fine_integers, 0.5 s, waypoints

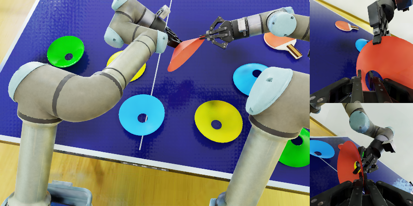R 718 -138 222, 2 94 -33, 84 16 52, 3. L 721 -57 168, -16 -77 -61, -92 -11 38, 19. Camera -3 24 1023, 47 3 -88, 1 -100 -3
71780,-13813,22240,-10664,-19300,-13816,316,72076,-5725,16830,18290,-13448,4640,1860

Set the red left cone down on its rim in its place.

71773,-13782,22225,-10654,-19279,-13806,13,72720,-3904,17826,18026,-13418,4366,1834
